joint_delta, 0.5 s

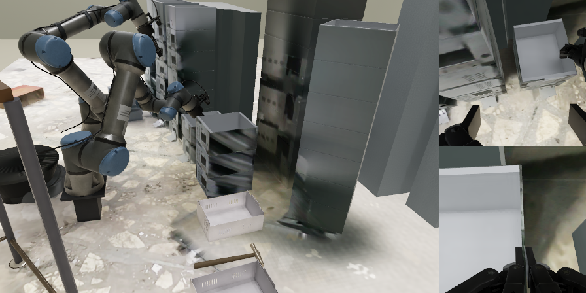R joints -39 -121 -112 -5 64 37, 609 107 215, 63 9 -77, 11 -99 -2, 5. L joints -46 -53 -112 -84 71 41, 374 307 565, 49 1 -87, -2 -100 -2, 88. Camera 244 -1444 910, 23 86 -45, 97 -24 3

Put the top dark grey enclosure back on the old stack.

R502504500495499501540
